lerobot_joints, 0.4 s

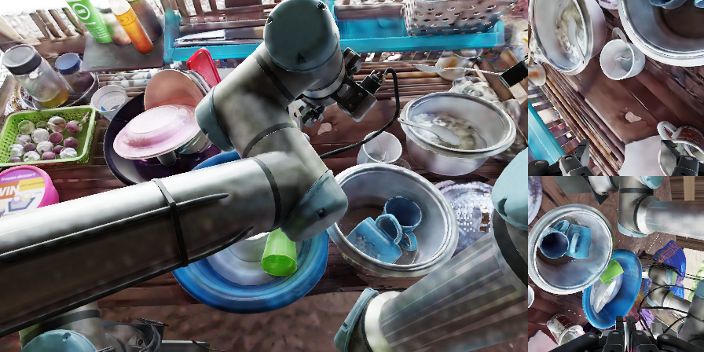R joints 54 -77 66 -30 -69 -91, 425 -332 426, -35 70 -62, -55 38 74, 6. L joints 33 -85 106 -139 -75 -102, 499 -104 278, 46 -25 -85, -62 60 -51, 76. Camera 66 -17 768, 46 6 -89, 8 -100 -3
{"right_j1.pos": 53.9, "right_j2.pos": -77.4, "right_j3.pos": 66.0, "right_j4.pos": -30.3, "right_j5.pos": -68.8, "right_j6.pos": -91.0, "right_grip.pos": 7, "left_j1.pos": 32.7, "left_j2.pos": -85.0, "left_j3.pos": 106.1, "left_j4.pos": -139.3, "left_j5.pos": -75.3, "left_j6.pos": -101.7, "left_grip.pos": 86}

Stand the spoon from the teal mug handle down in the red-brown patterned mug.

{"right_j1.pos": 53.9, "right_j2.pos": -77.4, "right_j3.pos": 66.0, "right_j4.pos": -30.3, "right_j5.pos": -68.8, "right_j6.pos": -91.0, "right_grip.pos": 0, "left_j1.pos": 35.3, "left_j2.pos": -81.4, "left_j3.pos": 102.5, "left_j4.pos": -165.4, "left_j5.pos": -101.2, "left_j6.pos": -120.1, "left_grip.pos": 85}
